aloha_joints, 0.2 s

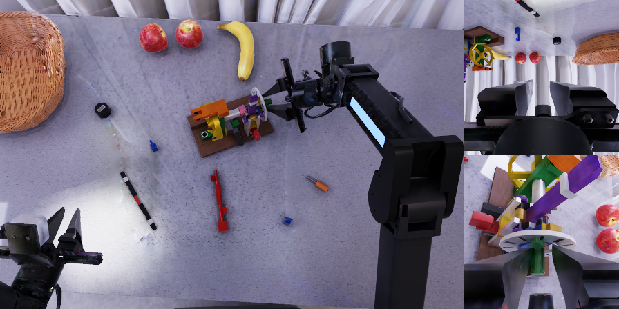R joints 2 145 112 -38 -51 67, 526 -90 92, 17 80 -58, 76 27 60, 24. L joints 25 34 9 -3 28 14, 256 284 191, 91 -9 -41, 10 100 0, 25. Camera 156 -5 766, 34 -1 -94, -3 -100 0
[0.442, 0.590, 0.165, -0.058, 0.497, 0.237, 0.30, 0.037, 2.526, 1.962, -0.661, -0.889, 1.165, 0.28]

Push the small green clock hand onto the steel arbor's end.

[0.403, 0.778, 0.318, -0.109, 0.416, 0.200, 0.30, -0.005, 2.501, 1.961, -0.747, -0.886, 1.084, 0.27]
